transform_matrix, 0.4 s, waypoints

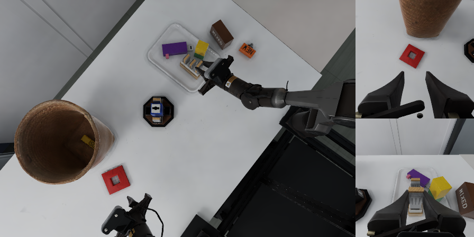R 425 -200 126, 87 -2 -49, -3 -100 0, 26. L 323 323 173, 57 3 -82, 4 -100 -1, 42. Camera 335 44 938, 5 -6 -100, -77 -64 0
right matrix: 0.492 -0.030 0.870 0.425 -0.018 -1.000 -0.024 -0.200 0.870 -0.004 -0.492 0.126; gripper: 0.026
left matrix: 0.819 0.045 0.572 0.323 0.031 -0.999 0.034 0.323 0.573 -0.010 -0.819 0.173; gripper: 0.042

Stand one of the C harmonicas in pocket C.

right matrix: 0.498 -0.016 0.867 0.421 -0.122 -0.991 0.052 -0.180 0.859 -0.132 -0.495 0.161; gripper: 0.000
left matrix: 0.664 0.128 0.736 0.350 0.177 -0.984 0.012 0.303 0.726 0.122 -0.676 0.218
